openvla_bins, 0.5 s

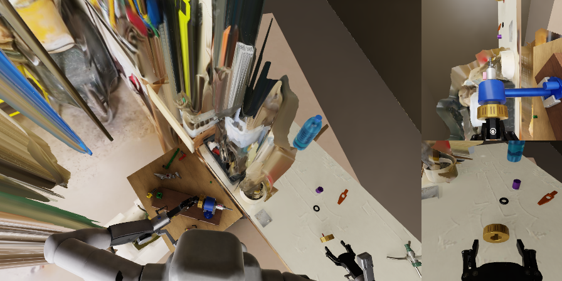R 537 458 1054, -26 -48 84, 95 -26 15, 70. L -70 268 1106, 84 -47 27, -1 47 88, 24. Camera 1202, 1 -47 -88

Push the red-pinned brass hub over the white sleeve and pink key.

126 128 135 128 128 128 255 128 128 128 128 128 128 0
